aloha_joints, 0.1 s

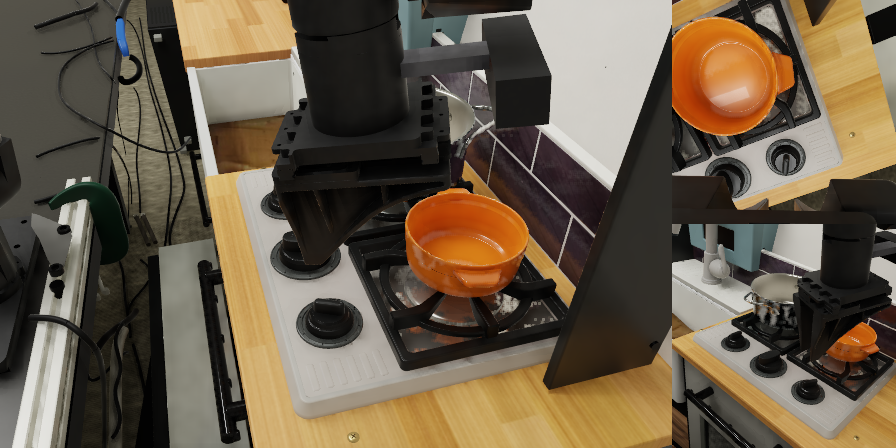R joints -26 98 81 -64 0 -5, 272 -136 91, 15 -6 -99, -36 -93 1, 23. Camera 210 -445 343, 19 77 -61, 97 -24 0
[-0.457, 1.709, 1.420, -1.120, -0.008, -0.085, 0.31]

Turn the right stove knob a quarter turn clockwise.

[-0.462, 1.711, 1.344, -1.044, -0.008, -0.067, 0.31]
